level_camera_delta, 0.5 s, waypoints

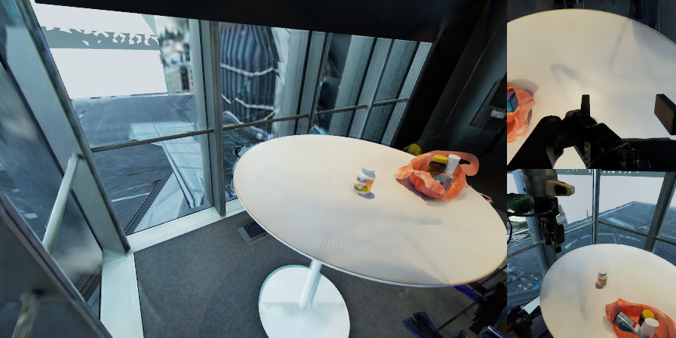R 456 109 362, 1 100 1, -91 1 -41, 66. Camera 427, 1 50 87, 100 -2 0

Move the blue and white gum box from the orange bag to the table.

R594554621499573495501
